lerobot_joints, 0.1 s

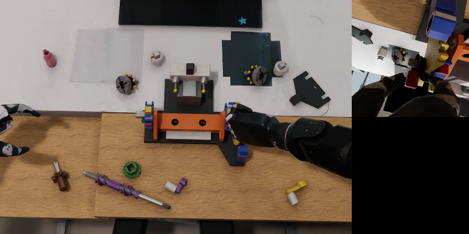R joints -94 -41 129 5 -73 12 -20, 510 -131 108, 72 1 -69, -22 95 -21, 23, tips 10 94 162, 10 141 177, -5 101 117, -19 108 113, -38 117 111. L joints -33 84 -49 -5 -43 -11 -11, 400 315 183, -7 -82 -57, 98 -17 13, 61, tips 9 92 160, 10 172 162, 26 112 111, 34 109 111, 57 108 108. Camera 119 -9 1117, 35 3 -94, 10 -100 0
{"right_j1.pos": -93.7, "right_j2.pos": -40.6, "right_j3.pos": 129.0, "right_j4.pos": 5.3, "right_j5.pos": -73.3, "right_j6.pos": 12.1, "right_j7.pos": -19.6, "right_grip.pos": 36, "right_thumb_x.pos": 10.4, "right_thumb_y.pos": 93.6, "right_thumb_z.pos": 161.6, "right_index_x.pos": 10.3, "right_index_y.pos": 140.8, "right_index_z.pos": 177.1, "right_middle_x.pos": -4.9, "right_middle_y.pos": 100.5, "right_middle_z.pos": 117.4, "right_ring_x.pos": -19.4, "right_ring_y.pos": 108.3, "right_ring_z.pos": 113.1, "right_little_x.pos": -38.3, "right_little_y.pos": 117.1, "right_little_z.pos": 110.5, "left_j1.pos": -32.6, "left_j2.pos": 83.6, "left_j3.pos": -49.1, "left_j4.pos": -4.6, "left_j5.pos": -43.0, "left_j6.pos": -11.2, "left_j7.pos": -10.6, "left_grip.pos": 95, "left_thumb_x.pos": 8.9, "left_thumb_y.pos": 91.8, "left_thumb_z.pos": 159.7, "left_index_x.pos": 10.5, "left_index_y.pos": 172.1, "left_index_z.pos": 161.6, "left_middle_x.pos": 25.8, "left_middle_y.pos": 112.5, "left_middle_z.pos": 111.2, "left_ring_x.pos": 34.2, "left_ring_y.pos": 109.0, "left_ring_z.pos": 110.9, "left_little_x.pos": 57.4, "left_little_y.pos": 107.9, "left_little_z.pos": 107.6}

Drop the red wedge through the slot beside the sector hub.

{"right_j1.pos": -94.7, "right_j2.pos": -41.9, "right_j3.pos": 128.7, "right_j4.pos": 2.7, "right_j5.pos": -73.8, "right_j6.pos": 13.0, "right_j7.pos": -18.4, "right_grip.pos": 47, "right_thumb_x.pos": 10.3, "right_thumb_y.pos": 94.1, "right_thumb_z.pos": 161.3, "right_index_x.pos": 10.3, "right_index_y.pos": 140.6, "right_index_z.pos": 177.1, "right_middle_x.pos": -4.9, "right_middle_y.pos": 100.5, "right_middle_z.pos": 117.3, "right_ring_x.pos": -19.4, "right_ring_y.pos": 108.3, "right_ring_z.pos": 113.1, "right_little_x.pos": -38.3, "right_little_y.pos": 117.1, "right_little_z.pos": 110.5, "left_j1.pos": -29.8, "left_j2.pos": 84.1, "left_j3.pos": -49.4, "left_j4.pos": -8.7, "left_j5.pos": -33.3, "left_j6.pos": -11.2, "left_j7.pos": -3.1, "left_grip.pos": 93, "left_thumb_x.pos": 9.0, "left_thumb_y.pos": 92.6, "left_thumb_z.pos": 159.6, "left_index_x.pos": 10.5, "left_index_y.pos": 172.1, "left_index_z.pos": 161.6, "left_middle_x.pos": 25.8, "left_middle_y.pos": 112.5, "left_middle_z.pos": 111.1, "left_ring_x.pos": 34.2, "left_ring_y.pos": 109.0, "left_ring_z.pos": 110.9, "left_little_x.pos": 57.4, "left_little_y.pos": 107.9, "left_little_z.pos": 107.6}
